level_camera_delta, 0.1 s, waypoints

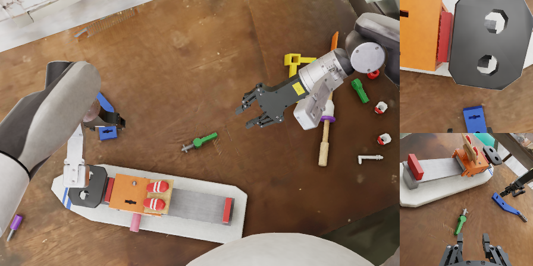R 99 826 280, -78 54 -31, -60 -52 61, 31. L -214 909 283, 6 100 5, -100 6 1, 55. Camera 979, 0 96 28, 100 0 0

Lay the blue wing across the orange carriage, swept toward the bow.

R500500500501499500501 L498504506499496502499
